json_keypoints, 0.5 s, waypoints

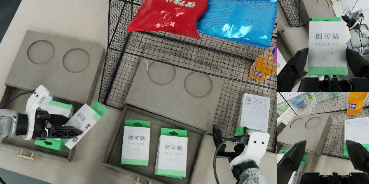R 339 -152 99, 84 35 -43, 23 -93 -30, 81. L 234 219 158, 31 -80 -51, -40 -60 69, 71. Camera 73 16 934, 34 9 -94, 26 -97 0
{"right": {"points": [238.3, -194.0, 149.7, 326.9, -105.5, 113.8, 350.3, -199.2, 83.3]}, "left": {"points": [197.3, 315.5, 219.5, 216.1, 192.0, 189.7, 252.5, 246.7, 126.2]}}

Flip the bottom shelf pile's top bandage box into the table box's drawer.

{"right": {"points": [283.7, -221.1, 150.4, 372.7, -161.5, 76.2, 379.6, -263.2, 72.8]}, "left": {"points": [176.8, 377.5, 224.1, 228.2, 301.8, 135.4, 239.9, 383.9, 113.6]}}
